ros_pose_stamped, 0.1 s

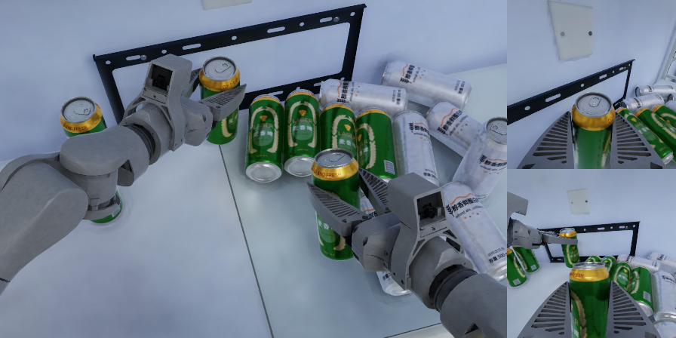R 475 -40 163, 78 47 -41, 48 -87 -8, 69. L 655 155 162, 86 -31 -41, -34 -94 -1, 71. Camera 24 36 826, 57 6 -82, 10 -100 0
right_pose: {position: {x: 0.4749, y: -0.0401, z: 0.1627}, orientation: {x: -0.819, y: -0.190, z: -0.515, w: 0.167}}
right_gripper: {position: 0.0693}
left_pose: {position: {x: 0.6553, y: 0.1551, z: 0.1617}, orientation: {x: 0.826, y: -0.148, z: 0.536, w: 0.092}}
left_gripper: {position: 0.0708}

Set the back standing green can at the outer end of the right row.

right_pose: {position: {x: 0.4749, y: -0.0403, z: 0.1625}, orientation: {x: -0.819, y: -0.189, z: -0.515, w: 0.167}}
right_gripper: {position: 0.0292}
left_pose: {position: {x: 0.6434, y: 0.1585, z: 0.1705}, orientation: {x: 0.827, y: -0.148, z: 0.535, w: 0.093}}
left_gripper: {position: 0.0296}
